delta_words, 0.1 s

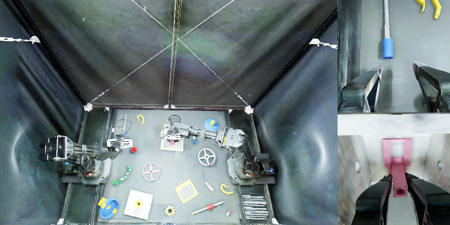R 66 1177 394, 1 100 -1, 100 -1 -7, 18. L -255 1175 412, 2 74 67, 100 -3 0, 45. Camera 1236, 3 89 46, 100 -3 0

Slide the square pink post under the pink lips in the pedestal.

R right 1 away 13 cw 1 close 12 L right 0 close 1
